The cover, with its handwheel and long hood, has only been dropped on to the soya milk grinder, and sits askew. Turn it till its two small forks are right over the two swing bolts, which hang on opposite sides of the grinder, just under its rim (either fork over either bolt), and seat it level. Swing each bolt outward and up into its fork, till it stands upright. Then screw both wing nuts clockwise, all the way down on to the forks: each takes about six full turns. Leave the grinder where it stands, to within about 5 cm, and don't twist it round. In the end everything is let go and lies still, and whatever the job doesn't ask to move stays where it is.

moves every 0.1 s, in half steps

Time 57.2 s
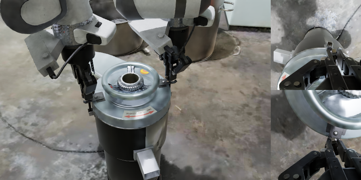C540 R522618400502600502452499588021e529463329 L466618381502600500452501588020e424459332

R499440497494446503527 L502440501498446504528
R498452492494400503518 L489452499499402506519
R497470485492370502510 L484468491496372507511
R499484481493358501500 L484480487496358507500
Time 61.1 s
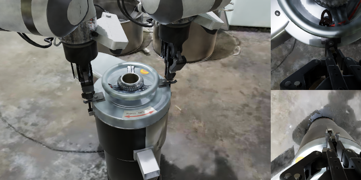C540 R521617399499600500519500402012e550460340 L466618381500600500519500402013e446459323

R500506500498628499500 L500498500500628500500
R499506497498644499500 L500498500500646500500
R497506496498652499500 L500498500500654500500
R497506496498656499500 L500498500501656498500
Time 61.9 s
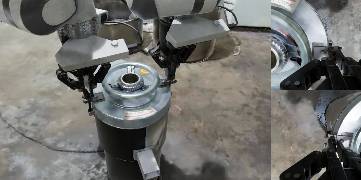C540 R521617400499600501404500472012e539460335 L466618381500600500404500472013e435459329

R495506493496660498500 L503498504500660500500
R495506493498660499500 L503498504500660500500
R495506493497660501500 L504498502500660500500
R495506493497650501500 L504500502500650500500
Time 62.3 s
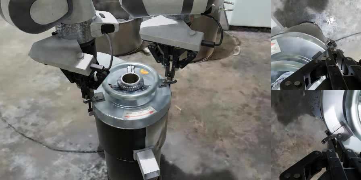C540 R521617400500600501412499548012e533461331 L466618381500600500412500548013e428459331

R495506493497642501500 L505500503500642500500
R493506492497616501500 L505500503500616500500
R492506493498594499500 L505500503500594500500
R497478494497544501532 L502472501500546500530
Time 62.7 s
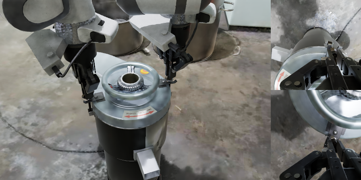C540 R522617400501600501449499586014e529462328 L466618381500600500449501586014e424460332

R502452496497504501532 L498446499500504500530
R502452496497446501529 L496446498502446501529
R501458494496402503520 L485454494500404504520
R499468486495372504512 L479468488499374506512
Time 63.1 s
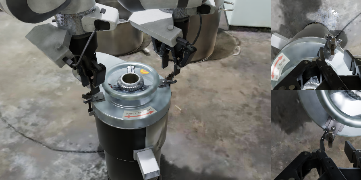C540 R522614402503600502428501569043e530461328 L468614383503600500428503569042e424458330

R501476482494358503500 L480478482498360508500
R502478480495352504500 L484482484499352506500
R500478484497350505500 L487482486500350504500
R500478484499350506500 L488482489503348504500
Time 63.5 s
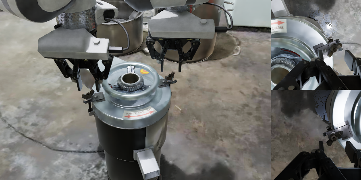C540 R522614402502600500400502500044e536460331 L467614382501600498400501500044e430457327

R500478484499348506500 L487480491503348504500
R501478485500348504500 L487480491503348504500
R501478485500348504500 L489480492504348502500
R501478485500348504500 L490480492505348503500
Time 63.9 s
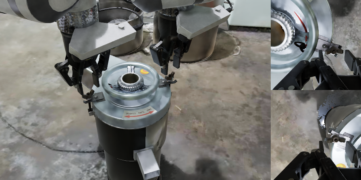C540 R521614401501600499430500428044e542459335 L467614382500600498430499429044e436456325

R501478485500348504500 L490482492505348503500
R503478486503348504500 L490482492505348503500
R505478487503348504500 L490482492504346500500
R503492486503386504500 L492494493504384500500
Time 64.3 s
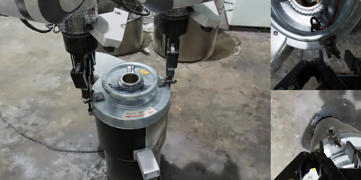C540 R521614401501600499500499400044e548458338 L467614382500600498500498400044e442456322

R503502486503424504500 L493506492504424500500
R501510485502456501500 L492514493504456500500
R500516487502472501500 L491520495503472499500
R498518487502480501500 L490522497503482499500
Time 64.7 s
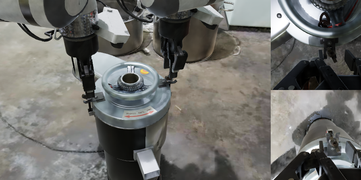C540 R521615400501600499526499403044e550459339 L467615381500600499526499403044e445457322

R498518492502484501500 L491522500502486501500
R499518493502486501500 L495520502504488502500
R500512496504490502500 L498514504504490500500
R500504500504494502500 L497506505504494500500
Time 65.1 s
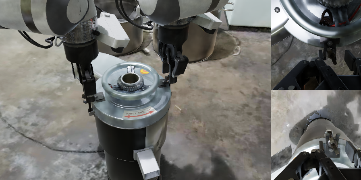C540 R521618399501600499532499405044e549460341 L467618380500600498532499405044e446458323

R500496500 L497500505
R500494500 L497496505
R500492500 L497496505
R501492498502498501468 L495496504503498499468
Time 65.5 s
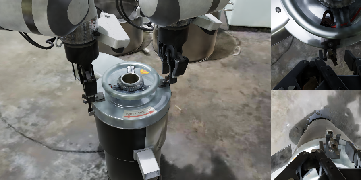C540 R521619399500600499533499406043e549461341 L467619381500600499533499405043e446459324

R501492498502498501468 L495496502503498499468
R501492498502498501471 L496498500502498501470
R502494496502500501480 L496498498502498501479
R502494496500528500490 L497498496500528500488
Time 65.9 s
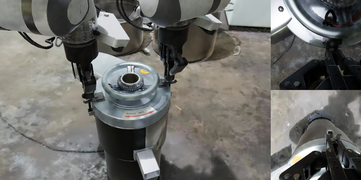C540 R521619399500600500533500406014e549461341 L466618381500600500533500406014e447459323

R501492498500558500500 L497498496500558500500
R501492498500600500500 L498498499500600500500
R501492498500628500500 L498498499500628500500
R499492497500646500500 L498498499498644499500
